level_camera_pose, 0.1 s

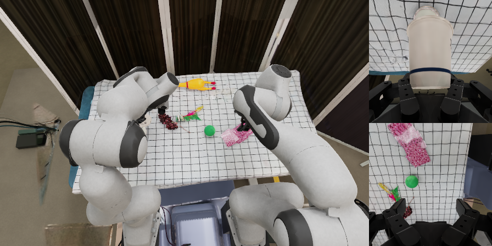R 220 875 496, -24 97 0, 3 0 -100, 85. L -271 990 595, -64 76 -9, 11 -2 -99, 49. Camera 1184, -2 87 49, 100 2 0
R555719374476597500503500400085 L432747399436576491511498401049

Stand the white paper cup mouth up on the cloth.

R545724378454589496504498400085 L438747396454589496509500400049
